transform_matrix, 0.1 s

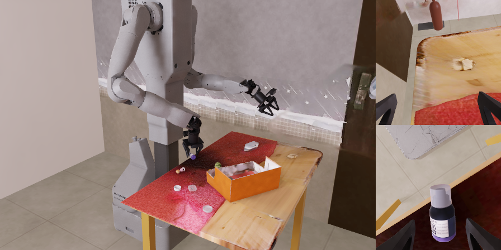R 310 -140 29, -14 9 -99, 51 86 1, 56. L 596 297 228, 78 10 -61, 2 -99 -14, 89. Base. Head 0 66. Camera 1401 -1640 884, -56 75 -34, 80 60 0
right matrix: -0.849 0.509 -0.139 0.310 0.501 0.860 0.092 -0.140 0.167 0.008 -0.986 0.029; gripper: 0.056
left matrix: 0.620 0.021 0.784 0.596 -0.094 -0.990 0.101 0.297 0.779 -0.136 -0.612 0.228; gripper: 0.089
base: 0.000 0.000 0.000
head: 0.000 1.156

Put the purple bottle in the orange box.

right matrix: -0.849 0.509 -0.139 0.308 0.501 0.860 0.092 -0.139 0.167 0.008 -0.986 0.025; gripper: 0.057
left matrix: 0.619 0.021 0.785 0.596 -0.094 -0.991 0.101 0.297 0.780 -0.136 -0.611 0.227
